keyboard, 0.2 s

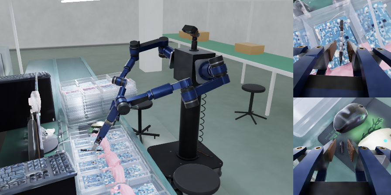R -258 826 1675, -30 83 -46, -85 -1 53, 27. L -299 778 1304, -49 87 3, 5 0 100, 26. Camera 859, 0 34 94, 100 0 0

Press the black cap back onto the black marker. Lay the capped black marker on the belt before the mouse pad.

R> d2 f7 L> d1 f8 s2 z2
